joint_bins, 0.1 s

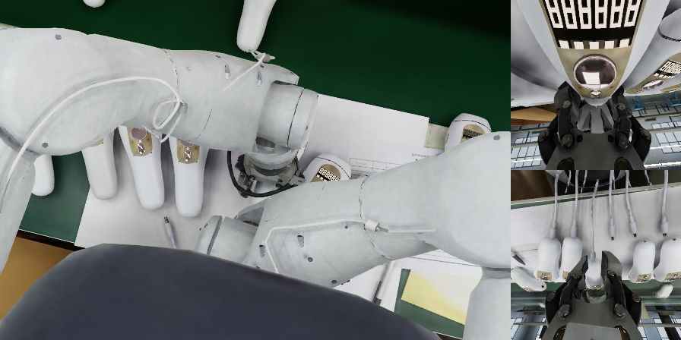R joints 16 -96 -45 -111 -56 -38 38, 224 5 72, 12 -1 -99, 8 100 0, 23. L joints -10 -95 50 -74 -81 31 -35, 310 -5 48, -26 -7 -96, -6 -99 9, 55. Camera 190 -10 974, 16 4 -99, 24 -97 0

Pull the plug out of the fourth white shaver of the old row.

126 128 126 129 122 128 125 50 128 128 128 128 128 128 128 84
